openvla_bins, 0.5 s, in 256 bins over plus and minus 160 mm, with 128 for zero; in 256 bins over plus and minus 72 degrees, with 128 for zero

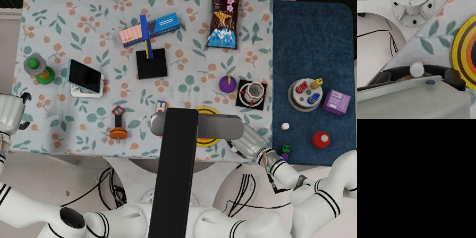R 186 100 1441, -19 36 91, -67 -73 15, 15, tips -4 83 127, -2 122 134, -12 91 82, -30 90 78, -49 95 76. L -448 -25 1294, 30 -3 95, 11 -99 -7, 63, tips 16 56 135, 17 137 142, 22 87 83, 39 88 76, 57 95 71. Camera 1449, 0 -20 -98

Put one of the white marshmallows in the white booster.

133 106 98 128 128 128 34 128 128 128 128 128 128 128 128 128 128 128 128 128 128 128 128 128 128 128 128 128 165 128 127 128 128 128 128 128 128 128 128 128 128 128 128 128
